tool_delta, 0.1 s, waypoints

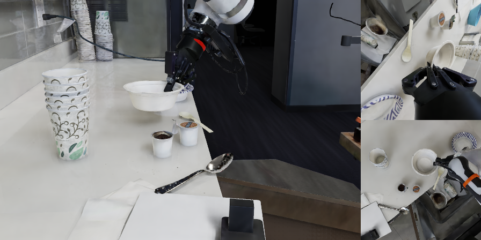R -29 238 952, -43 78 -45, -52 -62 -58, 7. Camera 324, 0 32 95, 100 0 0

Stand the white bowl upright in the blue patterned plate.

R467455452500501502499
